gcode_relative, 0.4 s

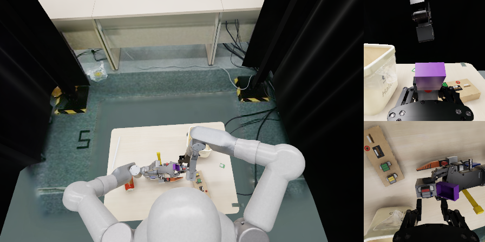R 343 -24 233, -16 25 -95, 14 96 23, 33. L 340 -1 148, 0 -100 0, -100 0 0, 30. Camera 48 -8 1299, 46 -1 -89, -6 -100 -2

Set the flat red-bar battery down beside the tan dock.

T1 G91 G1 X-1.1 Y-2.6 Z-14.0 A1.0 B-0.8 C5.1 S33.1
T2 G91 G1 X0.0 Y0.0 Z0.0 A0.0 B0.0 C0.0 S0.0
